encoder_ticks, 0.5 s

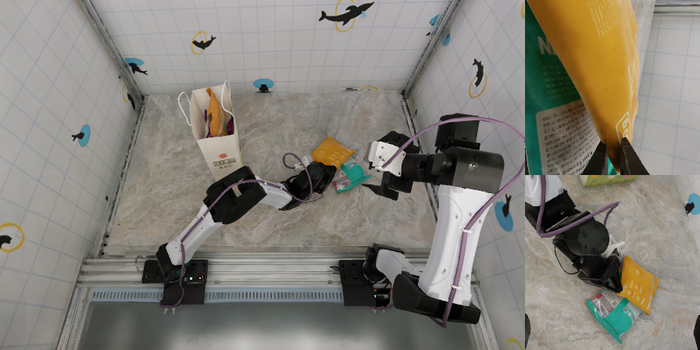R joints -13 60 91 -94 -39 -87, 182 -237 349, 49 53 -69, 87 -26 42, 96. L joints -61 140 81 39 -10 -94, 348 -219 45, 63 -70 -33, 22 -24 95, 8. Camera -174 0 943, 49 3 -87, 1 -100 -3
1897,2736,3083,979,1600,1059,96,1357,3640,2974,2489,1929,979,8

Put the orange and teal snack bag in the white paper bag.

1897,2736,3083,979,1600,1059,96,1356,3514,2954,2389,1927,982,0
